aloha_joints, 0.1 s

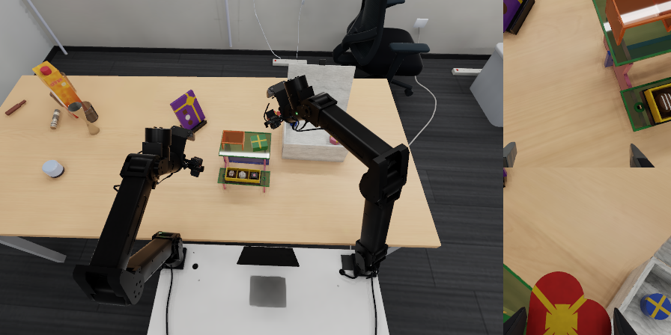R joints 34 110 103 -37 0 -3, 453 -23 192, 56 38 -73, 56 -83 0, 53. L joints -3 53 54 -49 10 12, 263 259 192, 61 -20 -76, -32 -95 -1, 70. Camera -189 31 905, 51 3 -86, 4 -100 -2
[-0.045, 0.923, 0.950, -0.864, 0.172, 0.214, 0.80, 0.588, 1.928, 1.799, -0.653, 0.004, -0.053, 0.61]

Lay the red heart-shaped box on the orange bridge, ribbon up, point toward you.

[-0.045, 0.923, 0.950, -0.864, 0.172, 0.214, 0.81, 0.647, 1.957, 1.840, -0.668, 0.013, -0.050, 0.55]
